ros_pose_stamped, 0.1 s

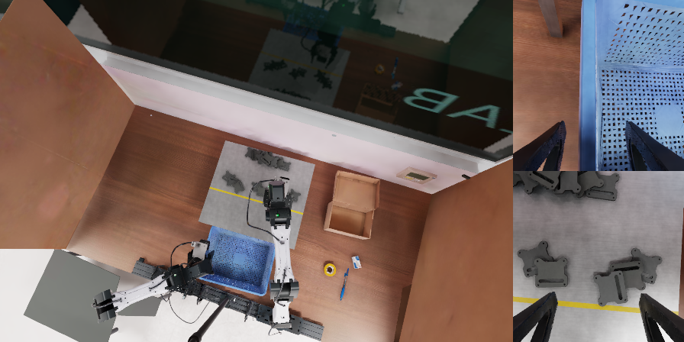R 487 -83 223, 47 6 -88, 12 -99 0, 71. L 173 142 90, 59 -10 -80, 6 -98 17, 50. Camera 228 -86 1475, 25 10 -96, 31 -95 -1
right_pose: {position: {x: 0.4866, y: -0.0832, z: 0.2231}, orientation: {x: -0.968, y: -0.059, z: -0.245, w: 0.016}}
right_gripper: {position: 0.0710}
left_pose: {position: {x: 0.1732, y: 0.1420, z: 0.0904}, orientation: {x: 0.948, y: 0.053, z: 0.306, w: 0.071}}
left_gripper: {position: 0.0496}

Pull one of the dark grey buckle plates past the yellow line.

right_pose: {position: {x: 0.4866, y: -0.0831, z: 0.2231}, orientation: {x: -0.967, y: -0.060, z: -0.246, w: 0.017}}
right_gripper: {position: 0.0699}
left_pose: {position: {x: 0.1758, y: 0.1405, z: 0.1246}, orientation: {x: 0.947, y: 0.053, z: 0.308, w: 0.072}}
left_gripper: {position: 0.0522}
